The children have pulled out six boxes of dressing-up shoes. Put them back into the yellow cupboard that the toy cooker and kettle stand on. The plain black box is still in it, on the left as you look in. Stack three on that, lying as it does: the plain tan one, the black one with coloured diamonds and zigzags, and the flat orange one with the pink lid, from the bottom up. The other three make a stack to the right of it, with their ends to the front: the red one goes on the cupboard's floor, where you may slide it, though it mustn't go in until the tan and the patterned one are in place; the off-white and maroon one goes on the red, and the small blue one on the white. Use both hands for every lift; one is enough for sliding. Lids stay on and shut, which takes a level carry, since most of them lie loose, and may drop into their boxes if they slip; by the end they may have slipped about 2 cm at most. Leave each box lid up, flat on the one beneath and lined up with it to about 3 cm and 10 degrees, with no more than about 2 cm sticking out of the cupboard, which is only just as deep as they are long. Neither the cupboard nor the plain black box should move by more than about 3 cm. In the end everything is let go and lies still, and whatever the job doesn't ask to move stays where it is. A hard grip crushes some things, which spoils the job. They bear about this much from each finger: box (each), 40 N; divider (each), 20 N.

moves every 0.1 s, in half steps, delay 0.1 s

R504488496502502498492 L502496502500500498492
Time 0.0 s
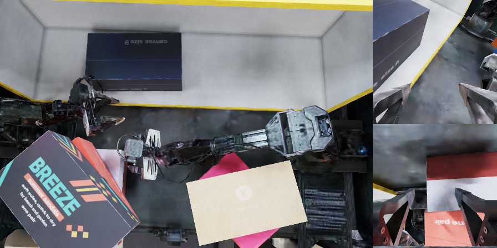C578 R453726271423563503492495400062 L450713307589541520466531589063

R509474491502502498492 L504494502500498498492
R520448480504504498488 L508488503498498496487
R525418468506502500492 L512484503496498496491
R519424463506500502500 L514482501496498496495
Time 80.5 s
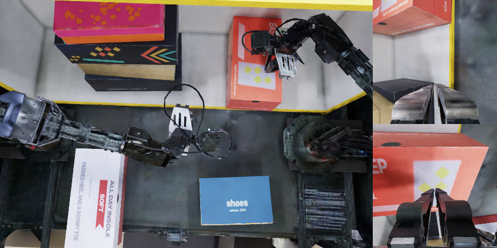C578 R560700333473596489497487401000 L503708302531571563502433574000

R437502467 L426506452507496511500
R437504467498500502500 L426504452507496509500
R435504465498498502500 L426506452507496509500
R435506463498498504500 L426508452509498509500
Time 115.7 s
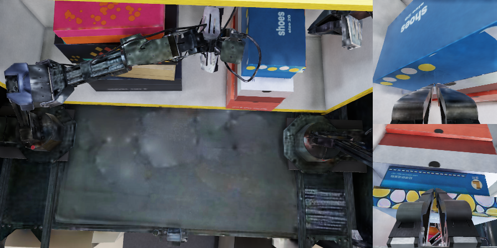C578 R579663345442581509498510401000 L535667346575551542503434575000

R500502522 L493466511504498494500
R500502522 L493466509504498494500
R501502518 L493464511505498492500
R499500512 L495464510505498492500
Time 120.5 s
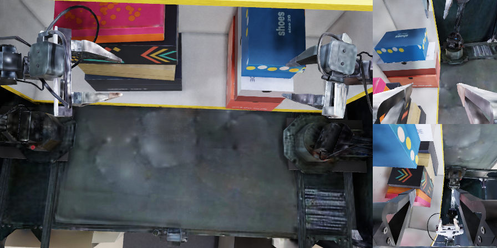C578 R551637302427566520483512402060 L468626299589544509498485599059

R472464470494496526500 L465524459485510507500
R478472474494498522500 L477528464489508507500
R482480478495498516500 L487532469491508507500
R483486483497498512500 L494532471493508509500
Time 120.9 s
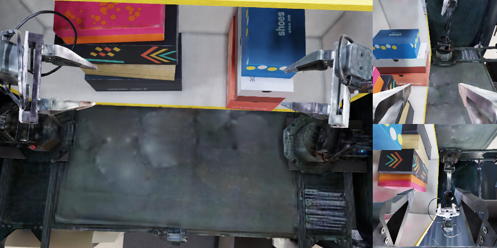C578 R548630295417554516484505401062 L458623294591541502500493600061

R485492489497498510500 L500534478493506509500
R487498493500498506500 L510536481495506512500
R486502497498500504500 L516536481497506512500
R486504495498500504500 L518538481497506512500
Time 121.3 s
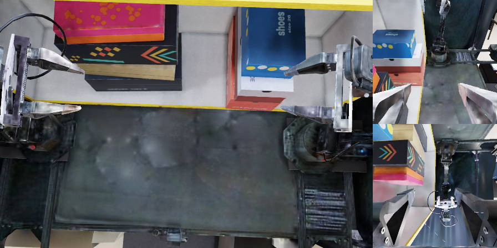C578 R546626293414549514485502401062 L453622292592539499502497600061

R489504493498500504500 L516538481497506512500
R489504493498498504500 L515536483497506512500
R487502493 L515536483497506512500
R488506497500500502500 L519538486499504512500
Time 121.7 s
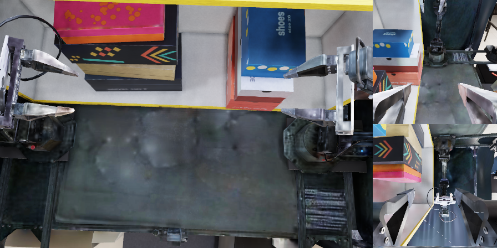C578 R546625291412546512486500401062 L450621291592538497503500600061

R488508499 L525540488501504512500
R490510501 L531540487501504514500
R492512503 L533540491501504514500
R492512503 L533540491503504514500
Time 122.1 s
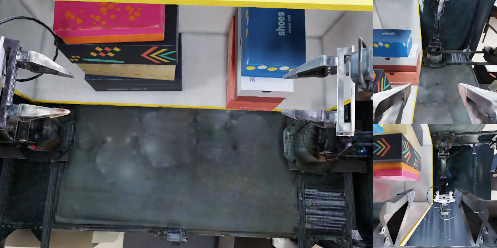C578 R545624291411544512487499401062 L449621290593538496504501600061

R492512503 L533538493503502512500
R492510501 L525532494501502510500
R494508502 L514518495502502506500
R496504500 L508508497
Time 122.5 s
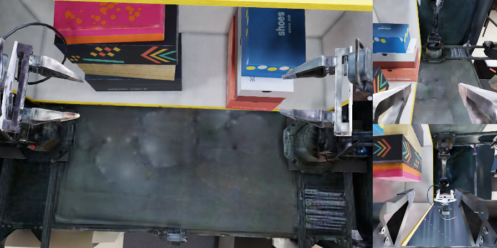C578 R545625291411544512486500401062 L452625289591542496505501600061

R496502502 L504502498
hold
hold
hold
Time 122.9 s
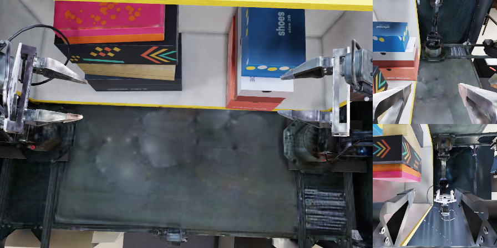C578 R544626291411545512486500401062 L453626289590543495505500600061

hold
hold
hold
hold
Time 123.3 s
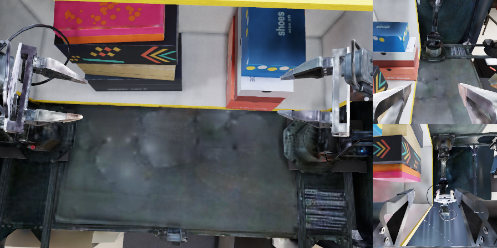C578 R544626291411545512487499401062 L453626289590543495505500600061

hold
hold
hold
hold
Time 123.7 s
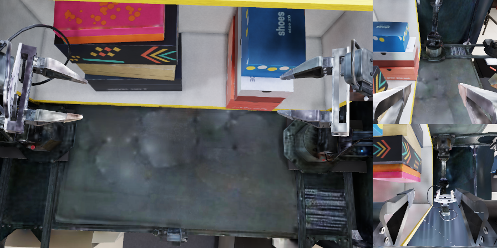C578 R544626291411545512486499401062 L453626289590543495505500600061

hold
hold
hold
hold
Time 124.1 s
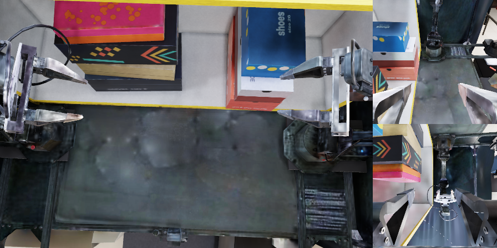C578 R544626291412545512486500401062 L453626289590543495505500600061

done
